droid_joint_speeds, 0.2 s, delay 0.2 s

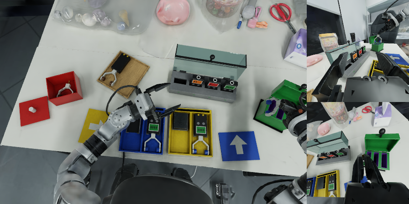R joints -34 -51 -36 0 69 87 -13, 344 -322 159, 81 2 -59, -14 -96 -22, 4. L joints -28 32 -33 9 -34 -19 -25, 328 -5 129, 52 -84 14, -83 -54 -11, 67. Camera 94 17 692, 34 5 -94, 15 -99 0

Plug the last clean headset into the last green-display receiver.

[0.06, -0.09, 0.26, 0.16, 0.76, -0.20, -0.18, 1.00, 0.00, 0.02, 0.00, -0.01, -0.04, 0.02, -0.03, 0.20]
